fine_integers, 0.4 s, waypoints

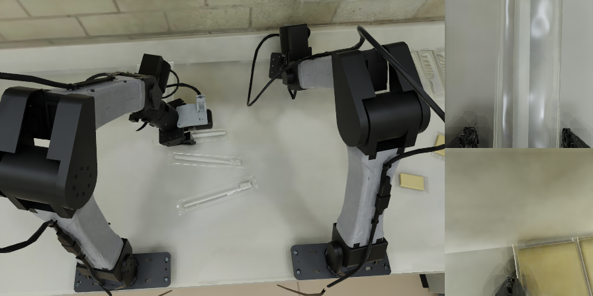R 526 -187 14, 69 -9 -72, -13 -99 0, 0. L 319 85 17, 2 -42 -91, -100 -4 -1, 47. Camera -12 7 702, 39 0 -92, -5 -100 -2
52600,-18720,1369,28621,-1921,11529,0,31910,8542,1666,20210,-19486,4601,4663

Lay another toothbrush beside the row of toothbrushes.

52682,-18562,1486,28705,-1864,11503,0,31865,8597,1721,20328,-19304,4519,290
